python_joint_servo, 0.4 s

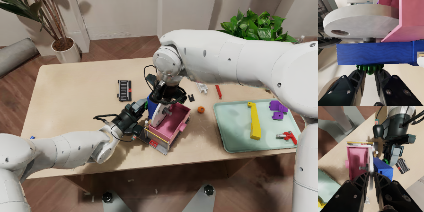R joints 30 -81 -47 -76 38 -9 54, 495 -18 202, 8 10 -99, 59 80 13, 9. L joints 16 -55 42 -77 2 5 53, 543 47 129, 72 -69 0, 1 1 -100, 16. Camera 83 16 816, 53 -2 -85, -5 -100 0
right.servo_j([0.518, -1.408, -0.826, -1.335, 0.661, -0.154, 0.947])
right.gripper.move(0.009)
left.servo_j([0.276, -0.955, 0.731, -1.352, 0.034, 0.083, 0.929])
left.gripper.move(0.016)

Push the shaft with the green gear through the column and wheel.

right.gripper.move(0.024)
left.servo_j([0.277, -0.959, 0.731, -1.356, 0.035, 0.079, 0.929])
left.gripper.move(0.000)
